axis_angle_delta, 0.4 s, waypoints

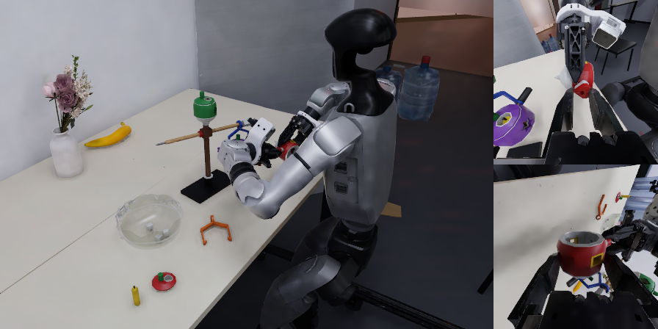R 211 -59 123, 30 69 -65, 7 67 74, 60. L 211 -14 138, -23 -91 -33, -95 29 -14, 20. Camera -264 889 718, 46 -72 -52, -84 -54 0

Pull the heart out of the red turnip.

right position: -0.1 -0.8 -0.4; rotation: -0.99 -0.05 0.10 1.7; gripper: 4.5
left position: 0.6 0.8 -0.1; rotation: -0.24 0.47 -0.85 4.2; gripper: 0.5
